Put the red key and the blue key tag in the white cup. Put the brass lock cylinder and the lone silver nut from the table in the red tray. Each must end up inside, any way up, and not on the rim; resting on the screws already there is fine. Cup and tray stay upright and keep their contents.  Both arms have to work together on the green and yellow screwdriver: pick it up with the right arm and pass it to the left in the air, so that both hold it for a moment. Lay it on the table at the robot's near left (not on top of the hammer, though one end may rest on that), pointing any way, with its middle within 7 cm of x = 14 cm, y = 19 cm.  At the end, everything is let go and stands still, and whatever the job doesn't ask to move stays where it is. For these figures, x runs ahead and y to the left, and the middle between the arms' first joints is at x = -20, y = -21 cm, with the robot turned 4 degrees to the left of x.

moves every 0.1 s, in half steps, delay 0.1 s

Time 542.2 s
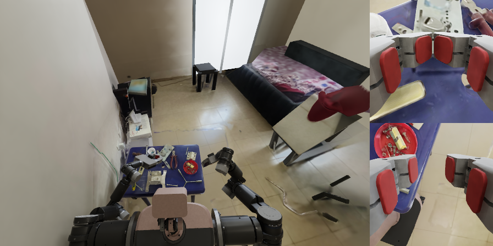C549 R541772383485594532592501539044e578729334 L440805416535572560586500450002e388759304

L500500500500500500506
L500500500500500500505
L500500500500500500506
L500500500500500500506
R500500500500500500505 L500500500500500500505
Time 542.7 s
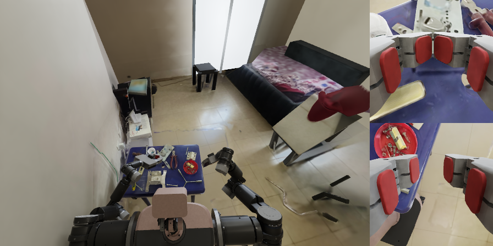C549 R541772383485594532592501539049e578729334 L440805416535572560586500450003e388759304

L500500500500500500506
L500500500500500500506
L500500500500500500505
L500500500500500500506
L500500500500500500506
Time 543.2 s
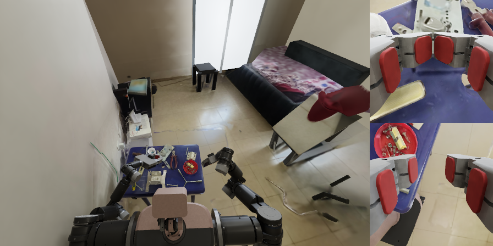C549 R541772383485594532592501539046e578729334 L440805416535572560586500450002e388759304

L500500500500500500505
L500500500500500500506
L500500500500500500505
L500500500500500500506
R500500500500500500505 L500500500500500500505
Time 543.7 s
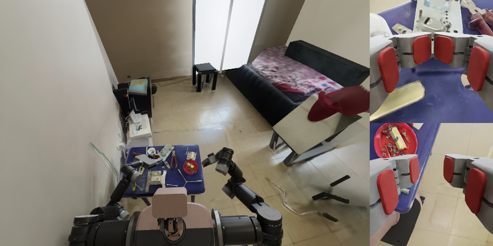C549 R541772383485594532592501539046e578729334 L440805416535572560586500450003e388759304

L500500500500500500506
L500500500500500500506
L500500500500500500506
L500500500500500500506
L500500500500500500505
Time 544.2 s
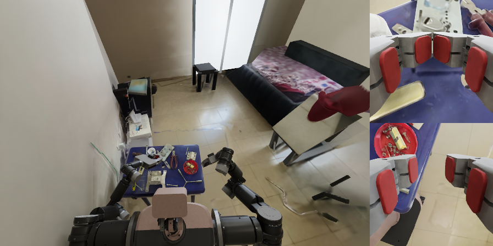C549 R541772383485594532592501539043e578729334 L440805416535572560586500450001e388759304

L500500500500500500506
hold
L500500500500500500506
hold
L500500500500500500506
